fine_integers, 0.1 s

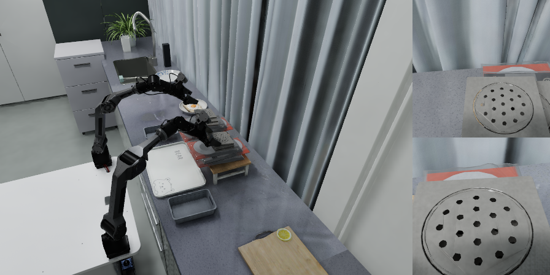R 515 -112 219, 83 -6 -55, -7 -100 1, 100. L 513 169 295, 86 -2 -50, -3 -100 -1, 104. Camera 84 -1063 977, 31 75 -59, 92 -38 0
51543,-11224,21866,27312,-844,14714,9990,51295,16909,29533,27170,-486,15603,10420

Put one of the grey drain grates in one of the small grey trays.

51386,-11356,22618,27352,-887,14655,8574,51290,16911,29547,27162,-481,15582,10420
